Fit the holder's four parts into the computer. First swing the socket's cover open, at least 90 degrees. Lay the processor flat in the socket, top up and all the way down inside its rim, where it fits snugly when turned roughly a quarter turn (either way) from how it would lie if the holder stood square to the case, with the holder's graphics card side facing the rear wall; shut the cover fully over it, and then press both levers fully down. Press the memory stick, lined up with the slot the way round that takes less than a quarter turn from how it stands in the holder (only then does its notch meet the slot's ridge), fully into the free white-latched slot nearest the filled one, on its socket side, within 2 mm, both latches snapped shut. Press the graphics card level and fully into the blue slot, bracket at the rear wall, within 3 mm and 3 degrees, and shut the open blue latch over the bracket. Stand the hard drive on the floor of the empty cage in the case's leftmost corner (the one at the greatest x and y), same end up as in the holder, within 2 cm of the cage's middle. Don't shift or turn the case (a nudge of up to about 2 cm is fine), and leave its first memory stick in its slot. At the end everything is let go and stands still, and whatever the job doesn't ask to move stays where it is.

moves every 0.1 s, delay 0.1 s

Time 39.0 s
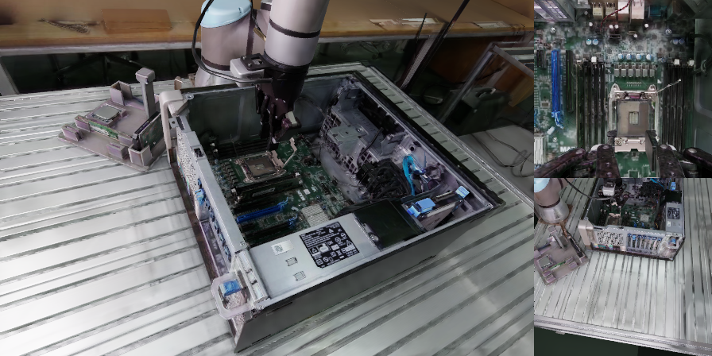C548 R519601356500600500456500590031

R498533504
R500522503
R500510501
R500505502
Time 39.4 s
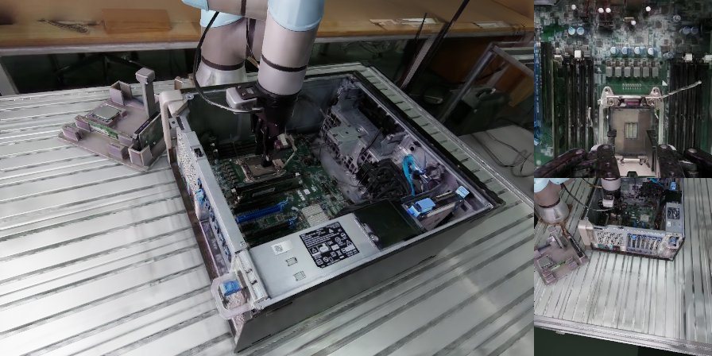C548 R518613357500600500456500590031

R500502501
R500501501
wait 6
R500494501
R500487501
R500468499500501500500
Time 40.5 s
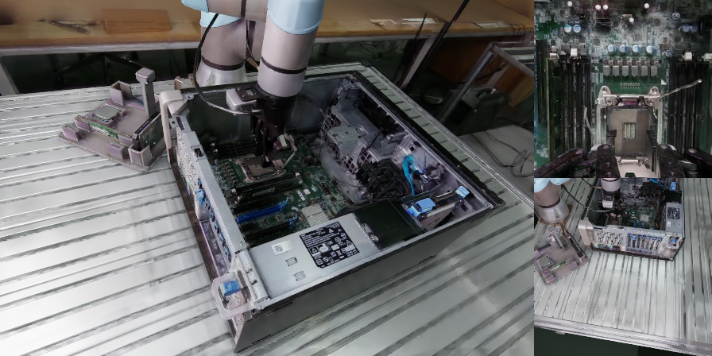C548 R518613358500600500456500590031

R500456498500502500500
R497442493499512500500
R494438490499521500500
R487434488499531500500
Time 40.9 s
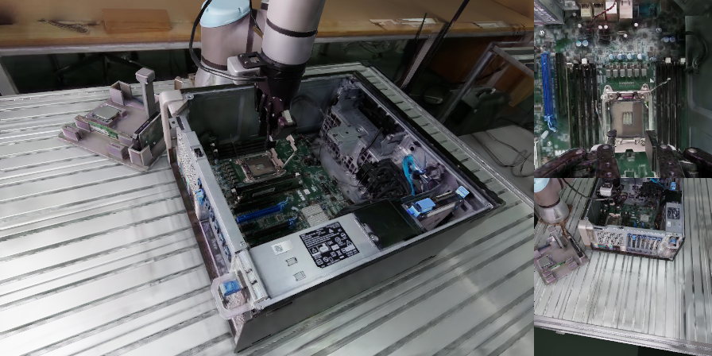C548 R518596357500600500463500593031

R482434489500536500500
R467449498500540500500
R455464507500542500500
R440485520499543500500
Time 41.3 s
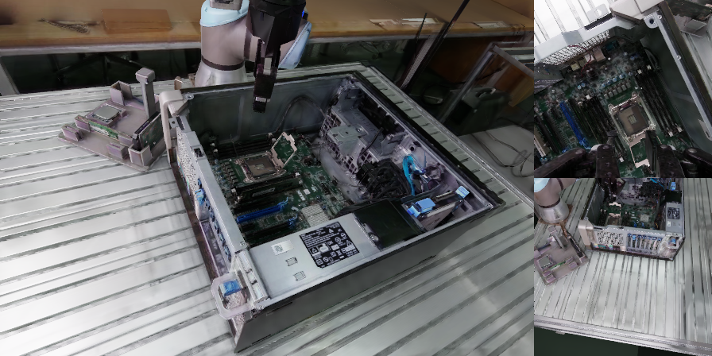C548 R509575355499600501509499600031

R434493525499543500500
R429501530499543500500
R430501530500543500500
R429502530500544500500
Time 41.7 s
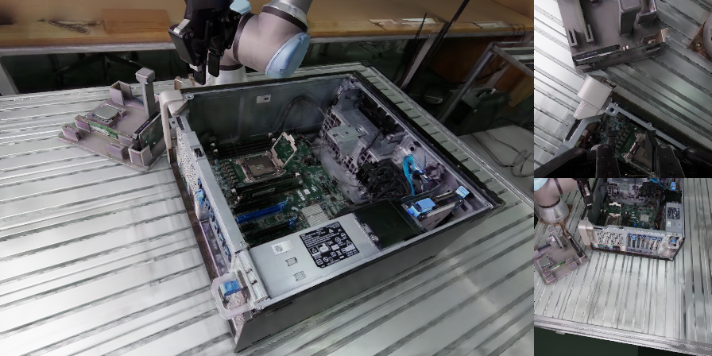C548 R481572365499600500566501575031

R430501529500544499500
R429502529500544500500
R429502529500544500500
R430502529500543500500
